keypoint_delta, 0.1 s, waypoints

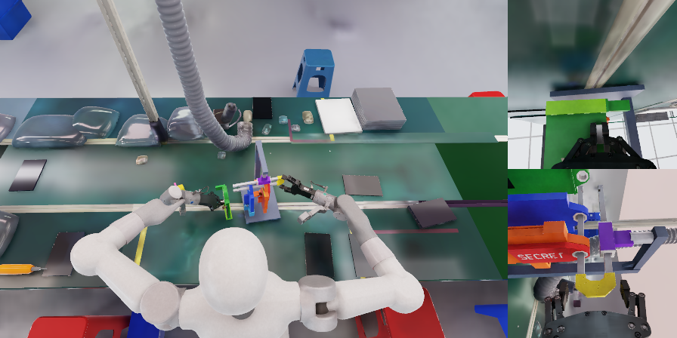R 144 978 574, -90 0 44, 0 -100 0, 70. L -134 1147 562, 73 66 20, -23 -4 97, 7. Camera 1244, 1 84 55, 100 -2 0

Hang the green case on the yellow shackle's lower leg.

R484498507499458498500537498 L501500499501500494498499507
